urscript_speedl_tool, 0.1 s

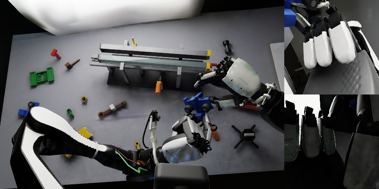R 99 678 205, -91 14 -40, 41 52 -75, 30, tips 48 100 69, 50 45 74, 23 76 8, 36 74 -7, 49 74 -22. L 90 688 133, 69 52 51, 67 -72 -16, 20, tips 27 -101 62, 26 -54 66, 13 -81 3, 28 -79 -10, 44 -78 -23. Camera 852, -10 95 29, 99 11 0

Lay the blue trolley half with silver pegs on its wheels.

speedl(in_tool([-0.007, 0.001, 0.017, 0.00, 0.00, 0.00]), a=5) # right
rq_move(182) # right
set_thumb([0.000, 0.000, 0.000]) # right
set_index([0.000, 0.000, 0.000]) # right
set_middle([0.000, 0.000, 0.000]) # right
set_ring([0.000, 0.000, 0.000]) # right
set_little([0.000, 0.000, 0.000]) # right
speedl(in_tool([0.000, 0.000, 0.000, 0.00, 0.00, 0.00]), a=5) # left
rq_move(255) # left
set_thumb([0.000, 0.000, 0.000]) # left
set_index([0.000, 0.000, 0.000]) # left
set_middle([0.000, 0.000, 0.000]) # left
set_ring([0.000, 0.000, 0.000]) # left
set_little([0.000, 0.000, 0.000]) # left
